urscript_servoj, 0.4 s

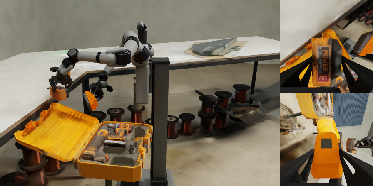R joints -37 47 -76 -115 -51 -12 0, 357 96 983, 17 92 -35, 18 32 93, 70. L joints -51 73 -36 -107 34 52 -55, 532 309 1115, 27 -31 -91, -76 -65 0, 76. Torso joints 708. Base. Camera 82 2059 1728, -2 -94 -34, -100 2 0
servoj([-0.6415, 0.8194, -1.3324, -2.0010, -0.8916, -0.2160, -0.0086]) # right
rq_move(56) # right
servoj([-0.8980, 1.2776, -0.6367, -1.8633, 0.5925, 0.9073, -0.9555]) # left
rq_move(39) # left
set_torso([0.708])
set_base([0.000, 0.000, 0.0000])

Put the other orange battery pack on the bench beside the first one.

rq_move(171) # right
servoj([-1.0222, 0.9404, -0.6792, -1.7626, 0.4334, 1.0806, -1.0225]) # left
rq_move(155) # left
set_base([0.000, 0.000, 0.0007])
